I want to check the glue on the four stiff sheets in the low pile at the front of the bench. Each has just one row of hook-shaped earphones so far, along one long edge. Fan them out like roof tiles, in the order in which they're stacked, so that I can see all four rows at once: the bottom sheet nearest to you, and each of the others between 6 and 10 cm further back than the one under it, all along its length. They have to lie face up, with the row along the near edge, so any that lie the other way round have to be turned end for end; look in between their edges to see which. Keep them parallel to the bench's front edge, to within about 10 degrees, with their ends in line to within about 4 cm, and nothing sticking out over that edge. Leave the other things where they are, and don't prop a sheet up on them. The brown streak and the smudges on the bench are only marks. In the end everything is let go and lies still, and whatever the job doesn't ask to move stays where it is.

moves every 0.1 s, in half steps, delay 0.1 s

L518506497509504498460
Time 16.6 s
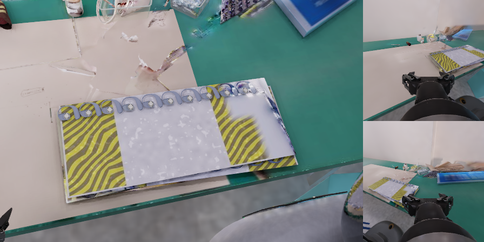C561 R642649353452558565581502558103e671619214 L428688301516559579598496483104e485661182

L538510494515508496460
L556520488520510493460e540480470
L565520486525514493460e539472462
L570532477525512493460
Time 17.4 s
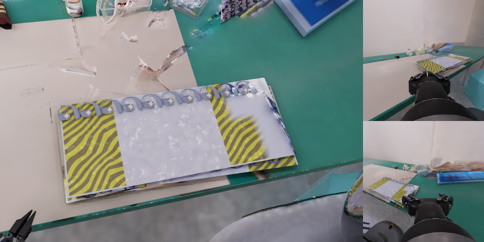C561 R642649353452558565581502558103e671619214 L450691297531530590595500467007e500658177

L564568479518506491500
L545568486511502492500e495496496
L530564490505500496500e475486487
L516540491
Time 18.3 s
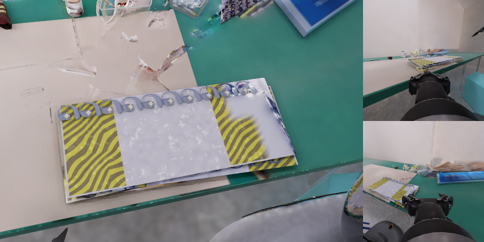C561 R642649353452558565581502558103e672618215 L465707292537515592593500463000e501656175

R448530494498486497460 L518468544498522501500
R420544491496478495460e525452516 L528452569498532504500e394492506
R406550489495474494460e533440527 L535454579495536504500e372490517
R399558484490474493460 L539460584495538504500
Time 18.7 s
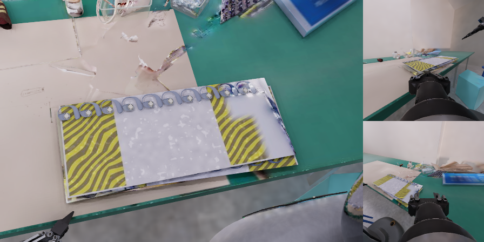C561 R630655353446560559574500567056e675614217 L469701302551518584585500448000e487656177

R399556484490474493460 L540472585492536503500
R399552484492474493466 L540482585490536507500e380506577
R401552482492476493480e539460571 L539488584490536507500e378500591
R400550481492476493495e540454585 L539498584486534508500
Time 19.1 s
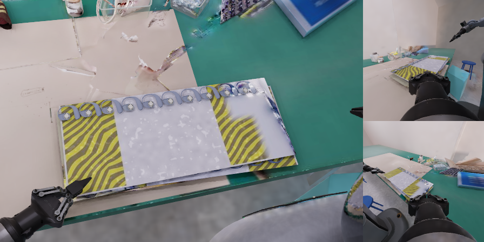C561 R613665350441566547563501578005e681609226 L476696317569524568571499429000e465657187

R401554475491474492500 L538500586486534511500
R402552477492474493500 L540498588487532513500
R403552476492474493500 L539500591485530514500e426490640
R403550476494476492500 L542502591485528517500e436482647
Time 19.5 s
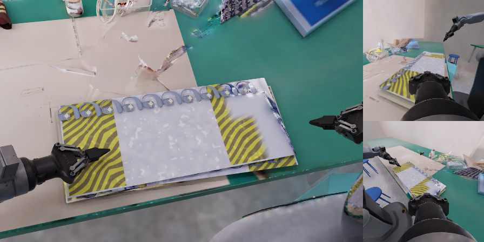C561 R591677346438572531547502588000e689601250 L486697336582538543549494413000e446659216

R403548476496476491500 L539502594483526521500
R404548470497474490500 L543500593483526521500
R407548470500474490500 L546494596484524522500
R405546464500476490500 L543496593484522525500e497458658
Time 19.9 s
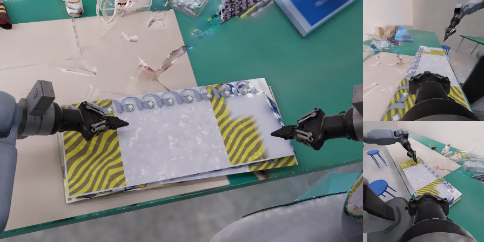C561 R571687341439577519531501595000e688596279 L496698355581555521532489406000e439656247

R408548462500476487500 L542496588484520525500e504444653
R409544456503474485500 L535500582485518529500
R410544455506476485500 L538498579485516529500
R410536448512476486500 L537496575487514530500
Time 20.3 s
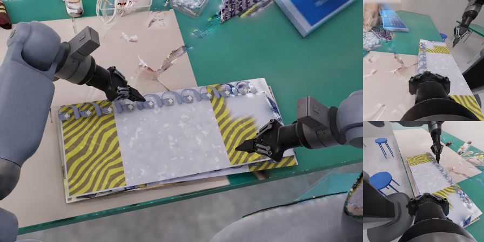C561 R553697334444582511514496599000e675592311 L505699372570571502520483404000e443647278

R414530440516476485500 L535498572489512531500e546414623
R423518433522480489500 L531500564488512534500e554402617
R435510434527484489500e369520592 L526502563488510537500
R453504438524488492500e374512576 L520500553490508530500
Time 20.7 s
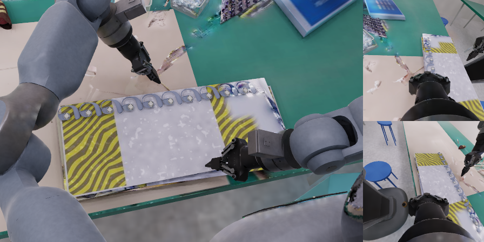C561 R537702325451585517500480598000e654596335 L514699385551585489515479403000e454631303

R467502450522488493500 L513500543491506524500
R485502471510494497500 L495502524494500515500
R494500482e480498507 L490500510498498507500
Re492490503 L487502500
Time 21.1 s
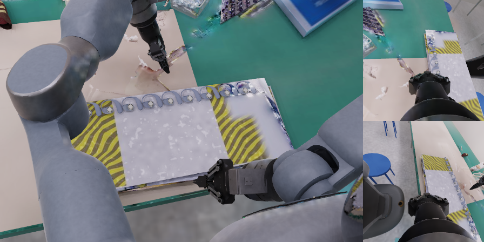C561 R531703318452584525494469595000e636599345 L517699392538591483514476404000e468618316

hold
hold
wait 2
R506526505 L510524490496502498500
R510550510503500500500 L517550479493504498500
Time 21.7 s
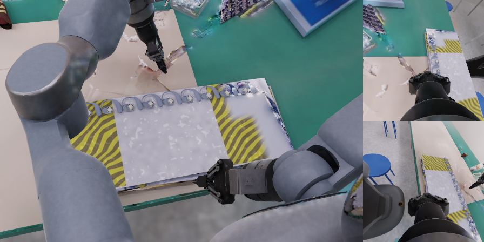C561 R531703318452584525494468595000e635599345 L517700392538591483514476404000e468619317

R510564507e463508513 L512564483494502499500
R506560501e446500518 L502560496
R504542505 L496544501501498502500
R502532506 L496532498e495502496
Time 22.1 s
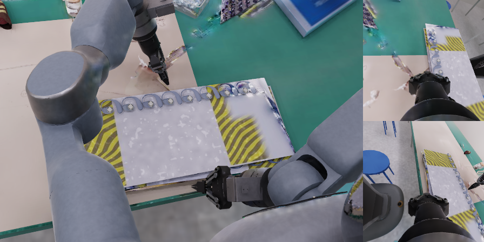C561 R532714318452584525494468594000e629600347 L519711390539590480513473404000e473622317

R501522502e461490512 L497520500503498500500e492494499
R501518502e457480513 L494516502
R500510507 L497512500
R501510504 L502510499
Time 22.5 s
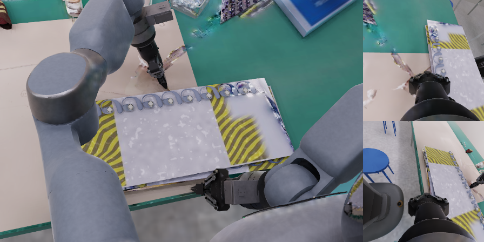C561 R532718318452584525494468594000e623599349 L518715390539590482514475404000e472623317

R500510503e478492504 L502512499
R500510500e474492505 L500510500
R501508504 L500510500
R502508503 L500510500e496490501
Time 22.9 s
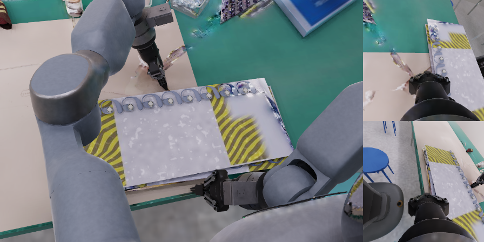C561 R532719318452584526494468594000e619598349 L518716390539590482514475404000e473623317

R502508503 L502508499e494490502
R504508502 L494508499
R504508502 L494508499
R506508501 L494508499
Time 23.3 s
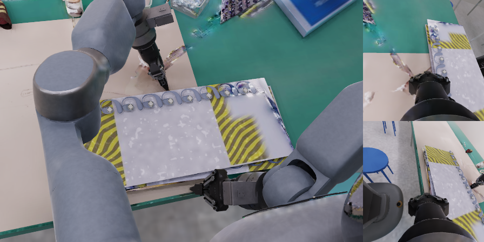C561 R531719319451583526494467594000e619598350 L519716390539590482513474404000e473622317

R506508501 L494508499
R506508501 L494508499
R506508501 L494508499
R506508501 L494508499
R504476502 L496476498498500501500
R505444504 L495444496496502501500e492470506
R494450509504502505500 L501452494494504499500
R491482512505502504500 L504484489494502499500
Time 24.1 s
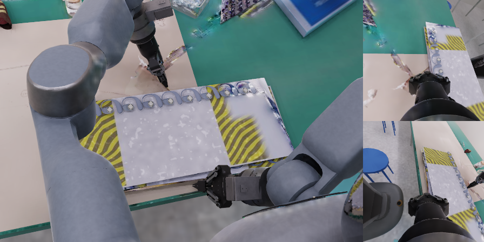C561 R532713320452584527494467594000e621594349 L518710389539590479513472405000e472619318

R495500516505504504500 L507504480493502498500
R493500523508504504500 L505504476493502498500
R495502524507504502500e490500503 L506504478495504496500
R495500524504504502500e490494503 L507504480
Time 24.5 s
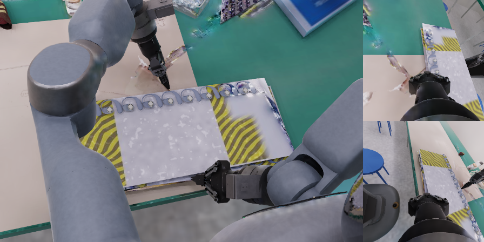C561 R531712323451581532498462593000e621594349 L519709385540588475511468406000e472618318

R497498525504502502500 L507504482496502498500e493488500
R497498525506502501500 L508502484e497484502
R497484525506502501500 L503492488
R495470526506502501500 L506480488
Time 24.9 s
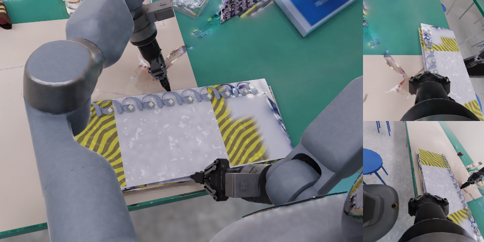C561 R531712324451581532498462593000e620593349 L520709383541587474510467406000e470616318

R492464526505502504500 L509476488
R491464522505502504500 L513476487e498478504
R504476525506504505500 L503484485496504495500e494484502
R510484530508504507500 L488496484496504495500
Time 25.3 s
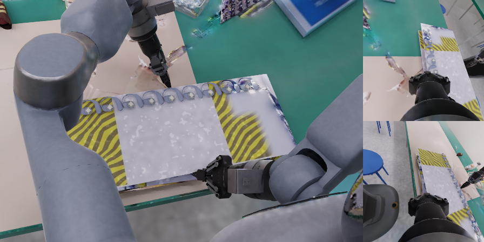C561 R531708325450581532498462593000e623589349 L520704383541587474510467406000e467613317

R527492535503502508500e542476486 L475502474496504488500
R535490539503502510500 L470502470497504482500
R545490549498498504500 L465500464499502478500
R543490550490494500500 L468498459501502474500
